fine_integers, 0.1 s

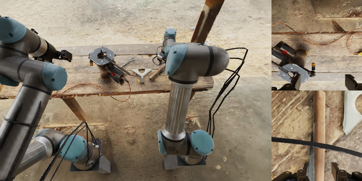R 649 -238 38, 0 0 -100, 71 70 0, 50. L 368 363 412, 47 -2 -88, 1 100 -2, 88. Camera -170 20 947, 54 -2 -84, -4 -100 0
64903,-23776,3846,12150,28921,16,4981,36840,36348,41237,117,26492,-268,8759

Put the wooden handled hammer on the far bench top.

64896,-23779,3152,12170,28958,-6,5029,36842,36350,41238,116,26492,-267,8760
